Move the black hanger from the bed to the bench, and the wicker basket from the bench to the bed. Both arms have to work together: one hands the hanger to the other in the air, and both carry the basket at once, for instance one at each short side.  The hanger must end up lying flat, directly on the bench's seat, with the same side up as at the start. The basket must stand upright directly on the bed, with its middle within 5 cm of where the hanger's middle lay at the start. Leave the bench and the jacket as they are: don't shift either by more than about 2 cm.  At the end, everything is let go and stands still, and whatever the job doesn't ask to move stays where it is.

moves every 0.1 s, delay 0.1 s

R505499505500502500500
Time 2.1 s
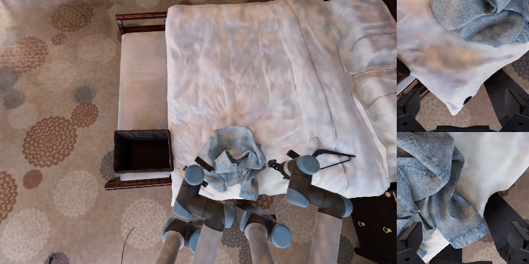C573 R607751267500600498578499438085 L495748259500600501579501439085

R518497518500506500500
R538496537501512500500
R562497554501519499500
R585500565502525499500
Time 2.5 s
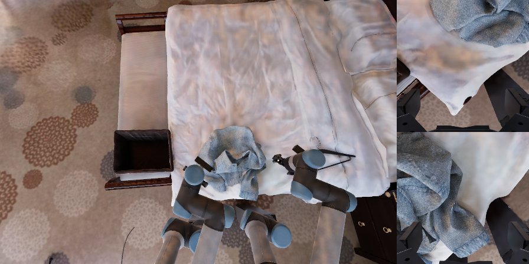C573 R616750276500600499572499430085 L495748259500600501579501439085

R607507570501529499500
R627516567502531499500
R643527558502533499500
R596521532501521500500
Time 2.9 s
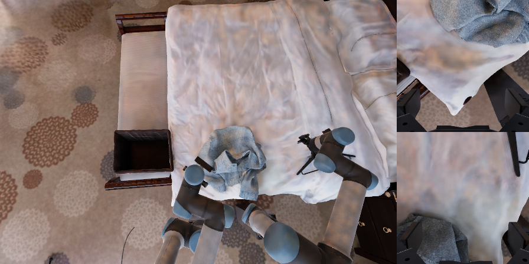C573 R663754303502600501537501407085 L495748259500600501579501439085

R599528523501521500500
R614537516501523499500
R599534513501521499500
R592536502501519500500
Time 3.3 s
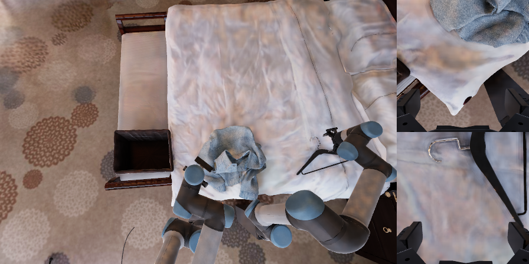C573 R702765310504600502510502400085 L495748259500600501579501439085

R595541494501519500500
R617552488501523500500
R587543484500518500500
R553529488500512500500
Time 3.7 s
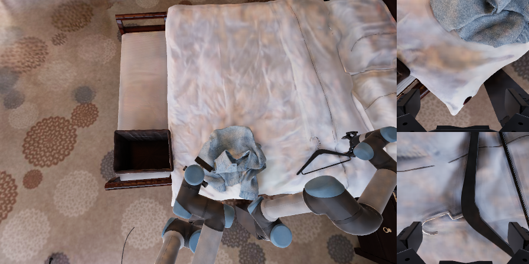C573 R736780308505600503486503401085 L495748259500600501579501439085

R523514493500505500500
R505505498
R501502498
R500502499
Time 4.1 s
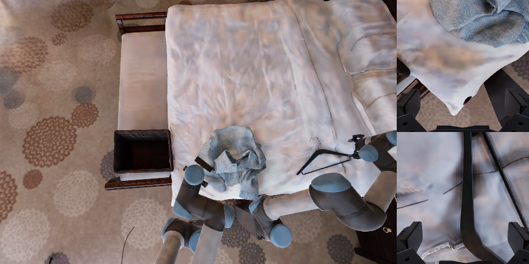C573 R742783306505600503482504402085 L495748259500600501579501439085

R500502499
R500502499
R500502499
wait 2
R503524500
R507572501500500502500
R507614499500500503500
R503606496500500503500
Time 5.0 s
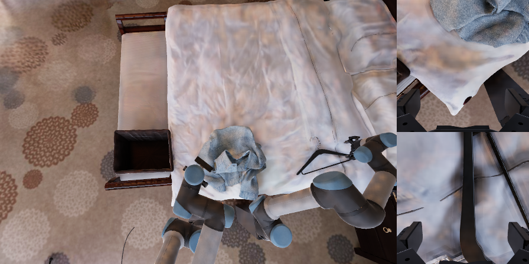C573 R743798306504600503482503402085 L495748259500600501579501439085

R500556496
R500515498
hold
hold
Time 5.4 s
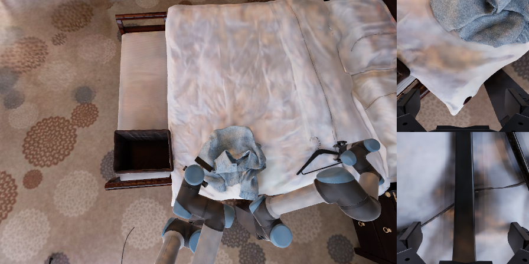C573 R744819305502600503482503402085 L495748259500600501579501439085

hold
R500500500500500500460
R500500500500500500460
R500500500500500500460
R500500500500500500460
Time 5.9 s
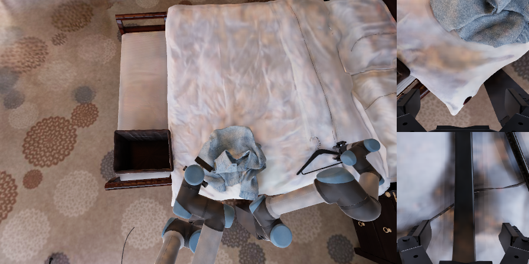C573 R744819305502600503482503402052 L495748259500600501579501439085

R500500500500500500460
R499500501500500500460
R498499499500500500473
R499499500500500500477
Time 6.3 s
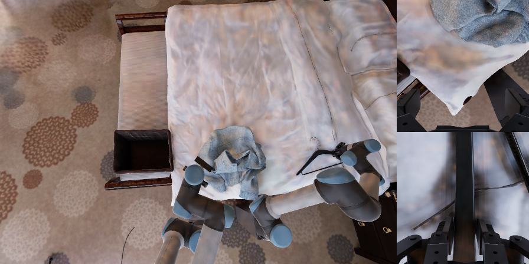C573 R744818305502600503482503402023 L495748259500600501579501439085

R498499499500500500477
R499500501500500500477
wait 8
R499485500 L506491508499501501490
R498470500 L512481517498502501490
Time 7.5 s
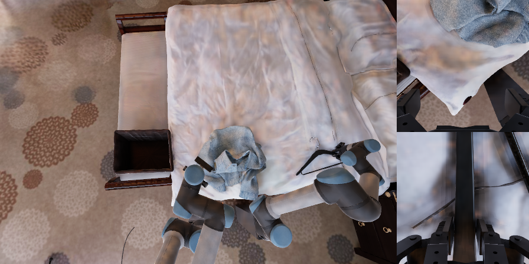C573 R743817304502600502481503402023 L496747260500600501579501439084

R496450500 L521468529497504502474
R495440501 L525462535496505503483
R495433501 L528458539496506504469
R496433500 L528458539496505504483
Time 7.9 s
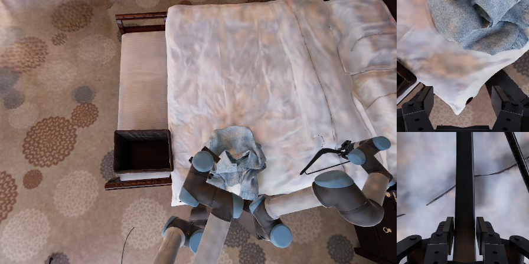C573 R741798304501600502481502402023 L504734272496600496575500434057

R496435500 L528459538496505503486
R496437500 L527460537496505503500
R497460501 L516476522497504502500
R499482501 L507490509
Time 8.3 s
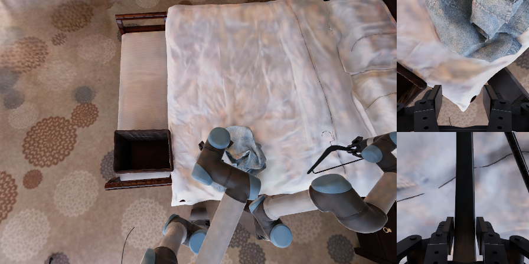C573 R740778304501600502481502402023 L512722283493599492572500430043

R501498501
R501498500
hold
hold
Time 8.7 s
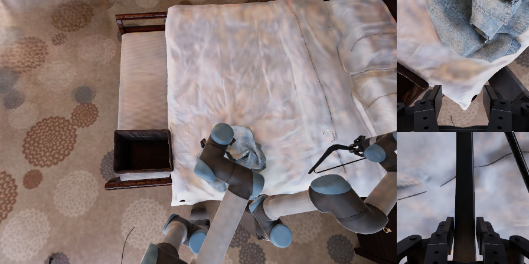C573 R740776304502600502481503402023 L513721284492599492571500430043

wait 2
R493498505
R472492520
R440483540500499501490
R405474555
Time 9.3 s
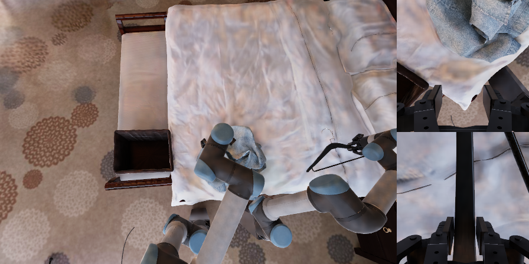C573 R734774309502600503482503402023 L513720284492599492571500430043

R375467562
R349463559499499501490
R398476535
R387475525
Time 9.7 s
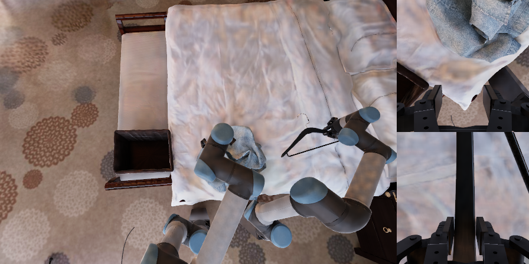C573 R684761332501600502483502401023 L513720284492599492571500430043

R363470516499499501490
R379474513
R382475499
R368474485
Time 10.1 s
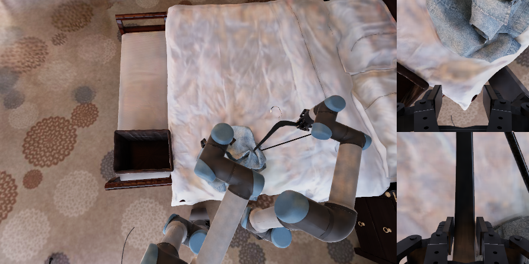C573 R647752336500600502484502401023 L513720284492599492571500430043

R385477485
R397479474499499500490
R395479464
R370473447498499500490
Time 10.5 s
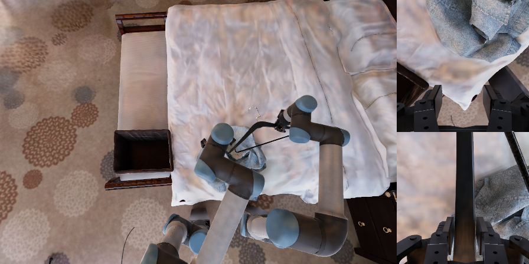C573 R598742327500600501485501401023 L513720284492599492571500430043

R398479448
R427485455
R457492471
R482498486
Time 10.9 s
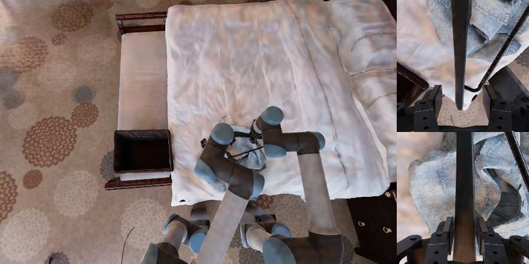C573 R568735311500600500485500401023 L513720284492599492571500430043

R496501496
R500502499
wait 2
R498489495
R497476492499499500490
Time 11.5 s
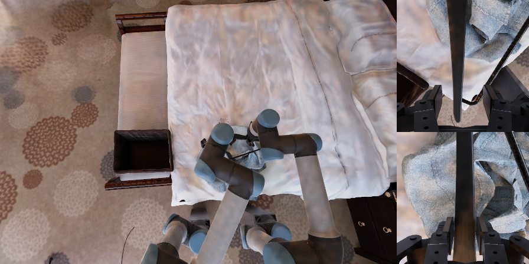C573 R567735310500600500485500401023 L513720284492599492571500430043

R495467490
R495468491
R495473493
R497477494
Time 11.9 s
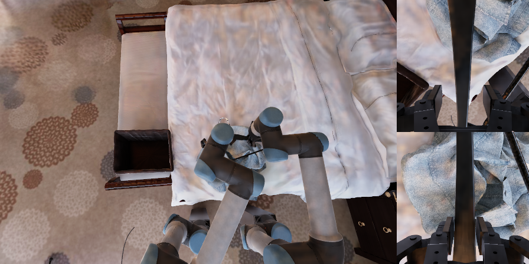C573 R565724306500600499486499401023 L513720284492599492571500430043

R498487497
R499494499
hold
hold
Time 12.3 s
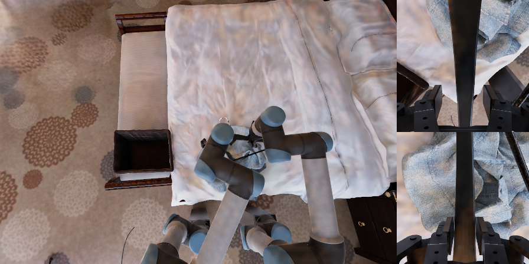C573 R565720306500600499486499401023 L513720284492599492571500430043

hold
L500500500500500500460
L500500500500500500460
L500500500500500500460
L500500500500499500474
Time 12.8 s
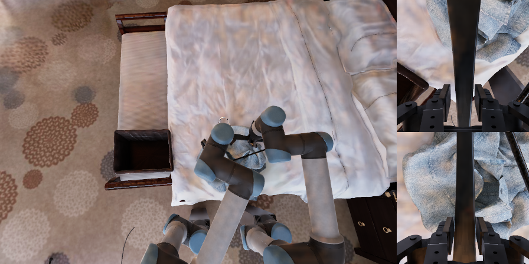C573 R565720306500600499486499401023 L513720284492599492571500430022

L500500500500499500478
L500500500500500500478
L500500500500500500478
hold
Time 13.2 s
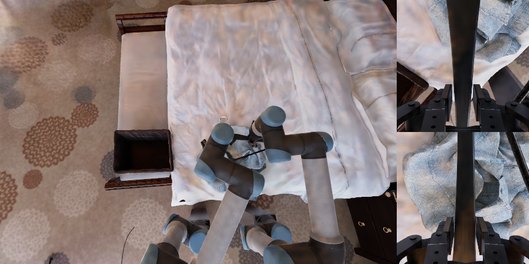C573 R565720306500600499486499401023 L513720284492599492571500430022

hold
hold
hold
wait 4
R500500500500500501529
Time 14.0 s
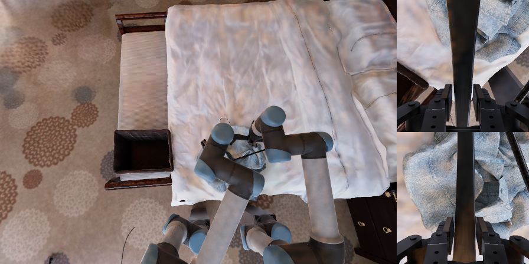C573 R565720306500600499486499401023 L513720284492599492571500430022

R500499500500500501529
R500499500500500500529
R500498499500500500519
R500488499500500500515
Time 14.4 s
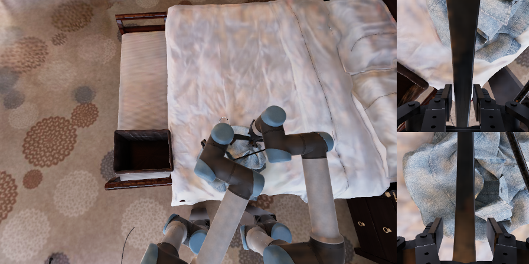C573 R564720306499600499486499401051 L513720284492599492572500430022

R500476499500500500508
R509460501500500500534
R516452501499500500526
R524451502499500500524
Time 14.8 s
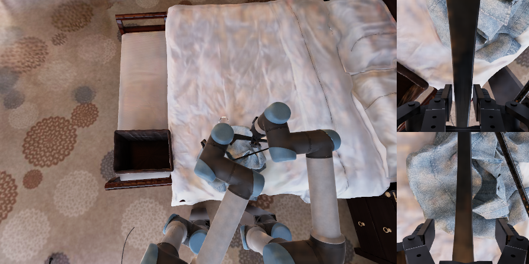C573 R567708306499600499486499401074 L513720284492599492572500430022

R527456502500500500511
R519475502
R509491501
R502501500
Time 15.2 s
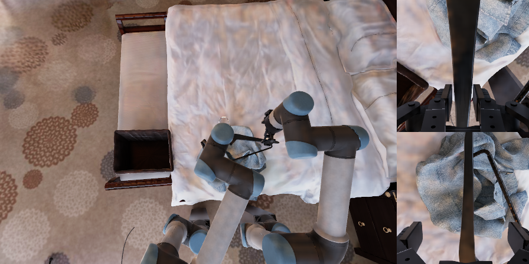C573 R573696306499600499486499401085 L513720284492599492572500430022

R502501500
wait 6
L499500504501499500490
L498500517501496500490
L495501536501490499490
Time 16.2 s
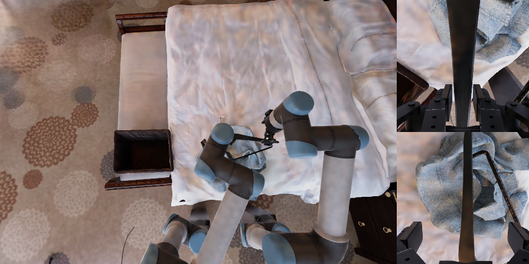C573 R573697306499600499486499401085 L513720285492599492572500431022

L489504556501485499490
L482509572502480499490
L472516586503477500490
L460525596503473500490
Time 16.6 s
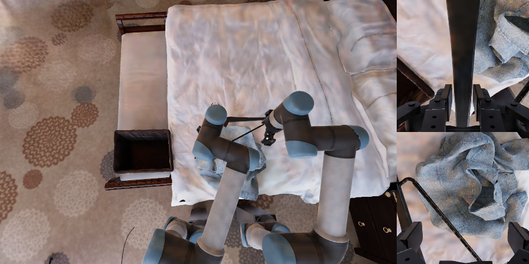C573 R573697306499600499486499401085 L508723311495600493586501449022

L446536602503471500490
L431547603502469500490
L417558599503469500490
L405568591503468499490
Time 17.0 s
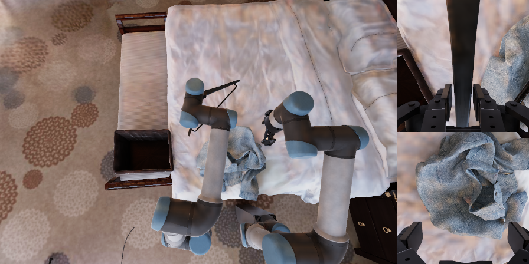C573 R573697306499600499486499401085 L485739348497600495599502485022

L396576579503469499490
L392581564502469499490
L392583549502471500490
L397581534502474500490
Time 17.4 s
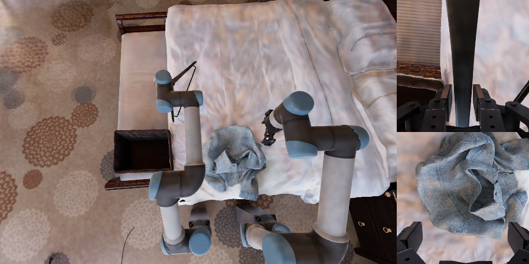C573 R573697306499600499486499401085 L451764372499600498598501520022

L407574521502478500490
L422563510501482500490
L441548504501486500490
L463531501501491500490
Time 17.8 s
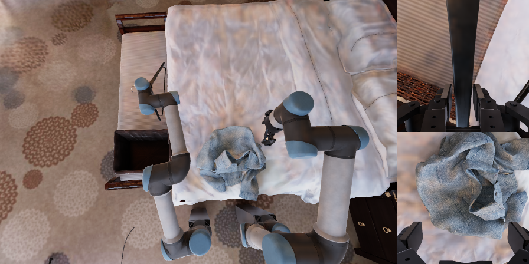C573 R573697306499600499486499401085 L417791380499600500588500547022

L483514500500496500490
L495504499
L498502499
L499502499
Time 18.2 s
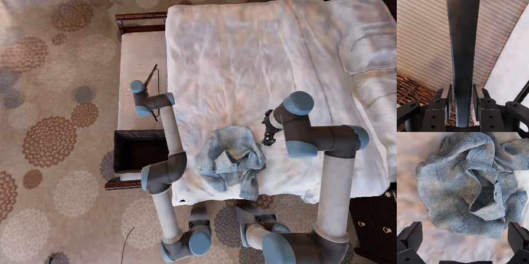C573 R573697306499600499486499401085 L413794380499600501586500550022

hold
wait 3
L498521502
L497573508497500498490
L496635509494500496490
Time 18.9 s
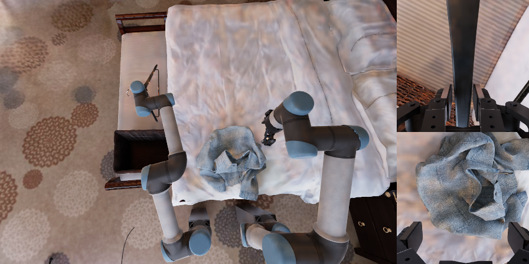C573 R573697306499600499486499401085 L412799381500600500586500550022

L498606505495500497490
L500617497495500497490
L502619491495500497490
L502601492496500497490
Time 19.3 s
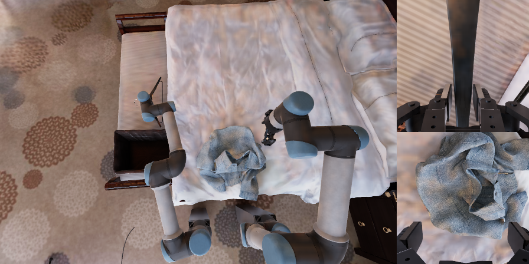C573 R573697306499600499486499401085 L412851381504600492586500550022

L502557492
L500520497
L500514498
hold
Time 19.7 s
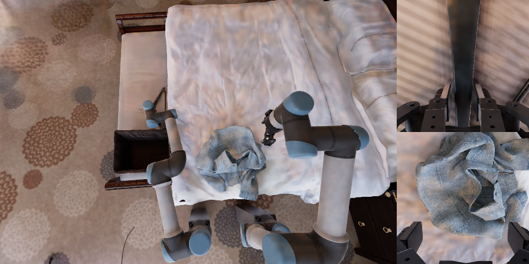C573 R573697306499600499486499401085 L412865379505599491586500550022

hold
hold
L500501500499500500522
L500500500499500500522
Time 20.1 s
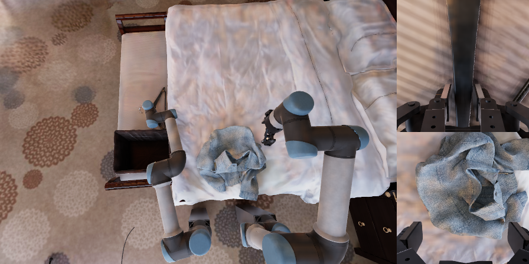C573 R573697306499600499486499401085 L412865379505599491586500550022

L500500500499500500522
L501499500500500500515
L500487501
L500476500
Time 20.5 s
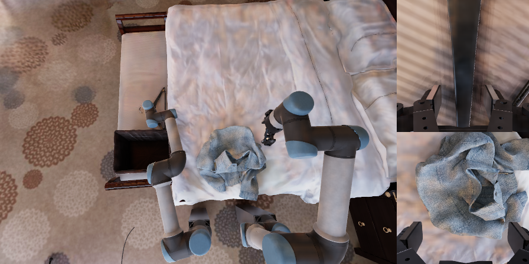C573 R573697306499600499486499401085 L412865379505599490586500550044

L500458501
L500448501501501500500
L499438500502503501515
L499435500502504501515
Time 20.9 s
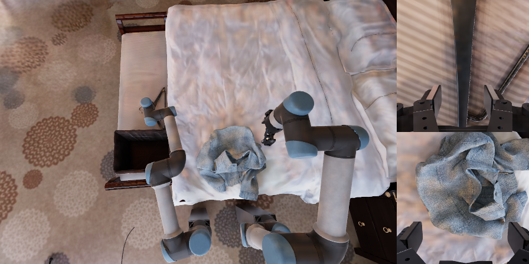C573 R573697306499600499486499401085 L412849379505599491587500549045

L498433499502505501526
L498433500503505501514
L496433497503506502522
L495433496503506502511
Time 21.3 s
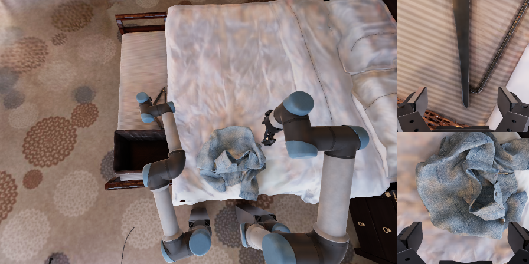C573 R573697306499600499486499401085 L412826378503600494590500544072

L492434492503506502512
L491435489503505501500
L488436485503505502500
L488437483503505502500
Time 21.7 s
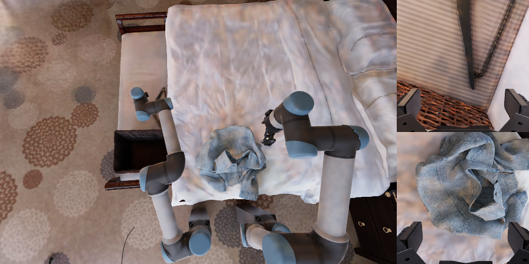C573 R573697306499600499486499401085 L409804374501600497593500537084

L492458488502504501500
L496479495
L499496500
L499497500
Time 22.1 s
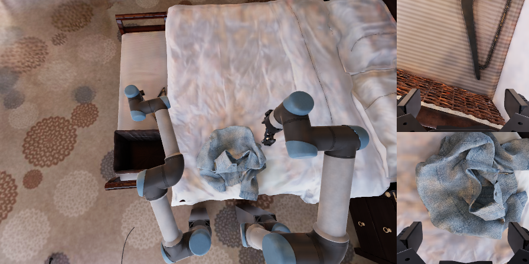C573 R573697306499600499486499401085 L407794371500600499594500534084

L500498500
L500497500
hold
hold
